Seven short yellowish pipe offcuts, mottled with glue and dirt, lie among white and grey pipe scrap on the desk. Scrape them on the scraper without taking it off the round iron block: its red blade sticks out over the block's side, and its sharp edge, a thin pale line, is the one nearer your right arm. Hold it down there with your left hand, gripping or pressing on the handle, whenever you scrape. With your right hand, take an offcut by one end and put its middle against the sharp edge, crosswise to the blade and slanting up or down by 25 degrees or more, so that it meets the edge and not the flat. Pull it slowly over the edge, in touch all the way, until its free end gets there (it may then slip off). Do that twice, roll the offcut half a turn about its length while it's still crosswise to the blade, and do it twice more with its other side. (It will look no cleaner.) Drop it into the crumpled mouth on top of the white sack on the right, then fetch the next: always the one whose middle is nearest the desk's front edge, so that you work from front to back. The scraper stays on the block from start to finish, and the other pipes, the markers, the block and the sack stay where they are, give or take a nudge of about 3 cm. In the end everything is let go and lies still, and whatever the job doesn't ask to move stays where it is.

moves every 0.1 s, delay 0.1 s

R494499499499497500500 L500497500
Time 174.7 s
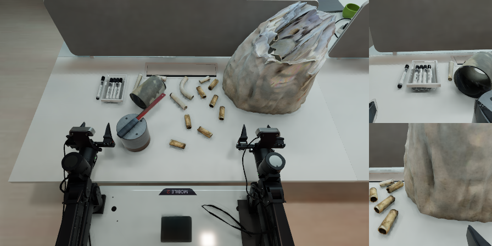C560 R572683356500506600600502500088 L421680355504504600600497497088

R488498499498494500500 L500493500
R471498497495485499494 L501485500
R458498495493478499494 L501477500500501500500
R444506493490469497490 L507479499497505500500
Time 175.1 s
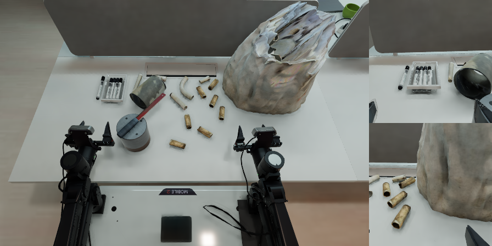C560 R562683355483512598599502517083 L421675355503504600600497497088

R438513491488464495492 L514485499494509501500
R434518490488461493489 L523497499490515502490
R434517489490460493492 L528505498488520503490
R436518490493459492489 L532510497487523504488
